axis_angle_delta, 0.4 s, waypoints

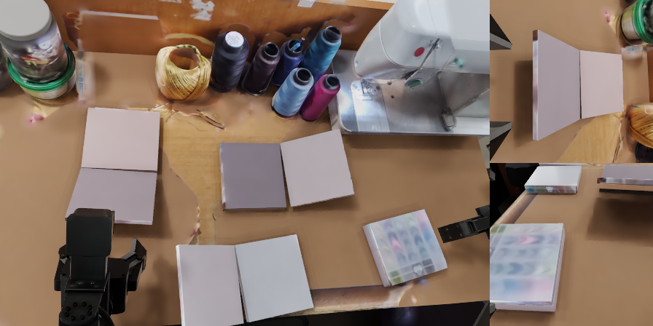R 237 -323 83, -12 66 -74, 14 -73 -67, 107. L 246 250 83, 62 -4 -79, -8 -100 -1, 74. Camera 147 187 735, 33 -23 -92, -8 -97 21

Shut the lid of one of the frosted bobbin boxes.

right position: -0.5 0.0 -2.5
left position: 1.5 -0.1 -2.5; rotation: -0.75 0.50 -0.43 0.2; gripper: 7.3
